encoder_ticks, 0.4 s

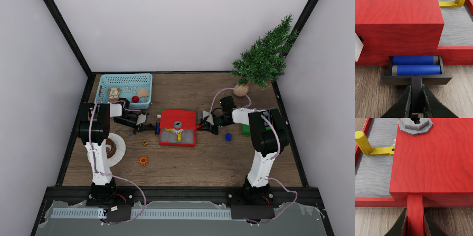R joints 12 109 57 -18 -51 -66, 328 -102 45, 4 81 -59, 100 -5 -1, 14. L joints -3 123 68 -37 59 91, 342 145 23, -5 -85 -52, -100 6 1, 10. Camera -168 -8 952, 52 2 -85, 0 -100 -2
2180,3289,2694,1840,1463,1294,14,2013,3443,2825,1631,2721,3081,10

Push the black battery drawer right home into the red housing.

2180,3288,2694,1839,1466,1294,0,1976,3425,2807,1690,2727,3018,8
